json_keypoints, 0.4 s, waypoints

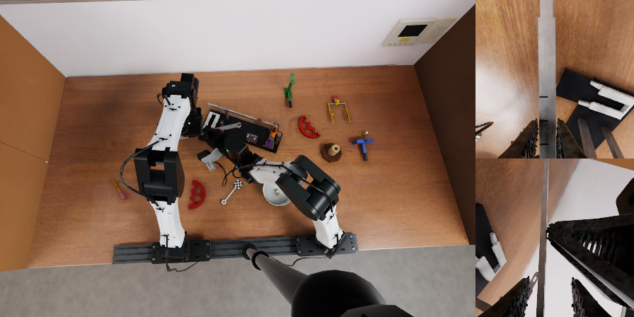R 406 143 124, 71 65 -28, 2 37 93, 31. L 411 188 114, -2 -3 -100, 100 -2 -2, 13. Camera 29 56 949, 31 -2 -95, -5 -100 0
{"right": {"points": [320.8, 65.7, 157.2, 405.6, 133.7, 100.3, 406.8, 152.7, 147.9]}, "left": {"points": [414.0, 191.6, 234.2, 427.7, 188.0, 113.9, 394.7, 188.6, 114.7]}}

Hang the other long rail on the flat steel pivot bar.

{"right": {"points": [322.3, 63.1, 154.4, 406.5, 129.9, 95.0, 408.5, 149.8, 143.1]}, "left": {"points": [413.9, 191.6, 234.2, 421.2, 188.1, 114.0, 401.2, 188.5, 114.5]}}
